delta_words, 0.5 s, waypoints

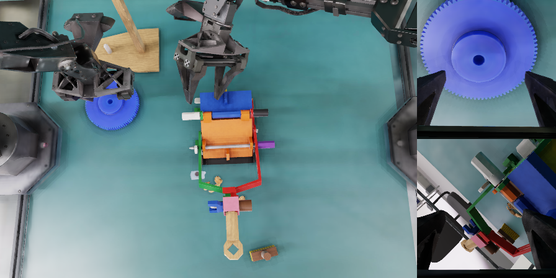R -41 675 244, -30 63 -71, 69 66 29, 70. L -253 730 264, 2 100 1, 100 -2 0, 69. Camera 792, -4 97 22, 100 5 0

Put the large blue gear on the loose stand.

R right 0 tipaway 0 open 1 L left 5 down 30 away 1 tipleft 1 open 1
